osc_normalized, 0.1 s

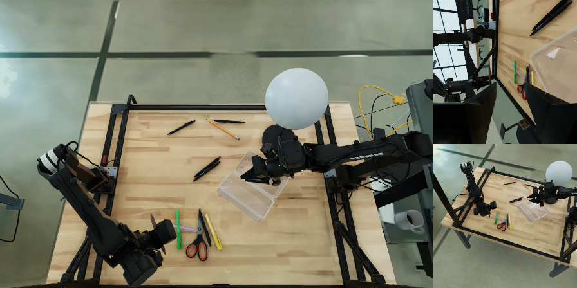R -29 -81 209, -13 87 -48, 7 -47 -88, 36. L -222 199 149, 9 -34 -94, 44 -83 34, 10. Camera -284 14 1024, 42 0 -91, 0 -100 0

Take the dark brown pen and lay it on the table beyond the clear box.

[0.013, 0.025, -0.004, 0.006, -0.001, -0.021, 0.11, 0.088, -0.114, 0.032, -0.108, -0.034, -0.063, 1.00]
